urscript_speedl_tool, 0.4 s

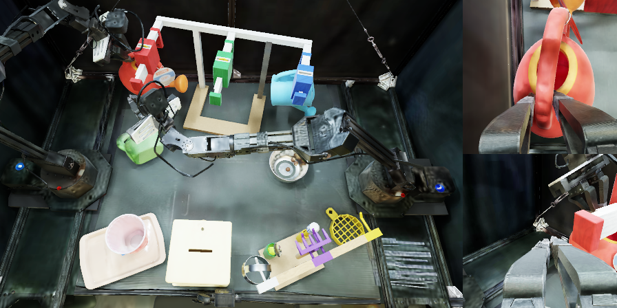R -249 598 460, -75 0 67, 67 0 75, 0. L -302 650 667, 54 82 16, 0 18 -98, 15. Camera 840, 2 89 45, 100 -2 0

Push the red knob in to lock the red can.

speedl(in_tool([0.000, 0.000, 0.000, 0.00, 0.00, -0.01]), a=5) # right
rq_move(255) # right
speedl(in_tool([0.041, 0.003, -0.007, 0.00, 0.02, 0.00]), a=5) # left
rq_move(255) # left
